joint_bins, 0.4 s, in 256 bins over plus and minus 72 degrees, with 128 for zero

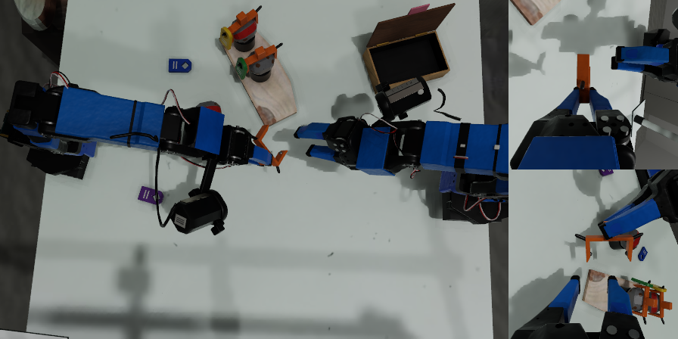R joints 10 -18 49 15 -23, 31 -66 117, 7 68 -73, 51 60 61, 30. L joints -7 6 8 31 2, -1 -2 119, 0 -72 -70, -2 -70 72, 11. Camera -118 1 722, 16 2 -99, 12 -99 0

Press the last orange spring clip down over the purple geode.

147 129 124 136 136 74 126 116 141 125 128 0
